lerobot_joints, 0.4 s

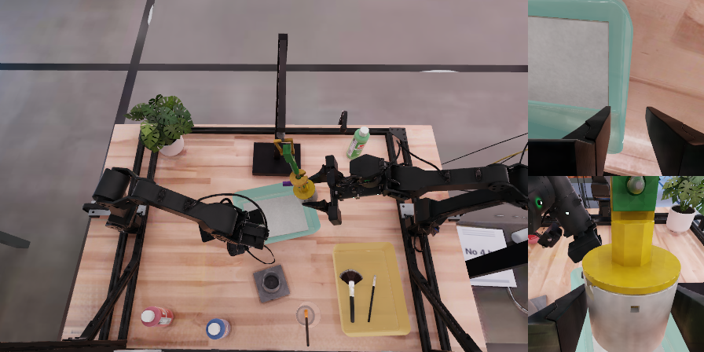R joints -7 65 38 3 -6 -2, 32 -90 221, 2 91 -41, 100 -2 0, 58. L joints -11 111 79 -61 -21 64, -12 112 89, 37 -4 -93, -22 97 -13, 27. Camera -296 12 1025, 43 2 -90, 1 -100 -1
{"right_j1.pos": -7.3, "right_j2.pos": 64.6, "right_j3.pos": 37.5, "right_j4.pos": 2.7, "right_j5.pos": -5.9, "right_j6.pos": -2.2, "right_grip.pos": 72, "left_j1.pos": -10.9, "left_j2.pos": 110.8, "left_j3.pos": 78.7, "left_j4.pos": -61.2, "left_j5.pos": -21.5, "left_j6.pos": 63.5, "left_grip.pos": 34}

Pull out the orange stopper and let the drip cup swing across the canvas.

{"right_j1.pos": -7.6, "right_j2.pos": 61.6, "right_j3.pos": 39.5, "right_j4.pos": -5.2, "right_j5.pos": -6.1, "right_j6.pos": -2.4, "right_grip.pos": 57, "left_j1.pos": -10.9, "left_j2.pos": 110.8, "left_j3.pos": 78.7, "left_j4.pos": -61.2, "left_j5.pos": -21.5, "left_j6.pos": 63.5, "left_grip.pos": 35}
